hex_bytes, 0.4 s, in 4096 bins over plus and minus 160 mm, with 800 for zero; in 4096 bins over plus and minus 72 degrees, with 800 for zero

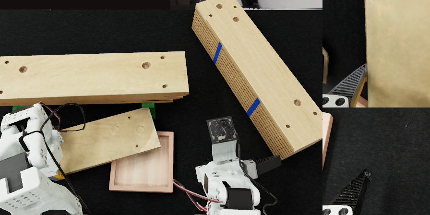R 124 525 138, 1 86 51, 98 -11 18, 110. L -173 555 131, 17 92 -37, -22 40 89, 93. Camera 573, 3 90 43, 100 -3 0

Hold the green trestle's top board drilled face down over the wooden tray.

8008008008008008000007A77EC7E48028198375A6
